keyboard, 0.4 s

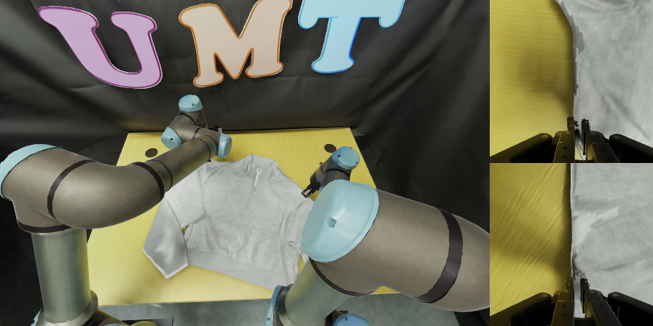R 265 844 493, -15 97 17, -76 0 -65, 9. L -158 814 648, 9 100 1, 10 0 -99, 9. Camera 901, 1 79 61, 100 -1 0

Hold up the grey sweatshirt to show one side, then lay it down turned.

R> r9 s9 i2 q1 j2 x9 L> a2 r17 s14 l1 x9
